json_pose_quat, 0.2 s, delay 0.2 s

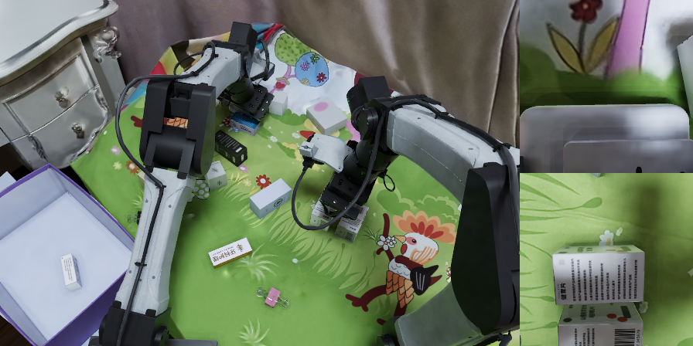R 289 -119 99, 16 18 -97, 90 -43 7, 92. L 589 68 20, 41 -13 -90, -47 -88 -8, 80. Camera -118 17 698, 60 2 -80, 4 -100 0
{"right": {"position": [0.289, -0.119, 0.099], "rotation": [0.031, -0.837, -0.534, -0.118], "gripper": 0.092}, "left": {"position": [0.589, 0.068, 0.020], "rotation": [0.013, 0.944, -0.247, 0.220], "gripper": 0.080}}

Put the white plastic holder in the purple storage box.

{"right": {"gripper": 0.093}, "left": {"position": [0.587, 0.074, 0.087], "rotation": [0.008, 0.936, -0.238, 0.259], "gripper": 0.075}}
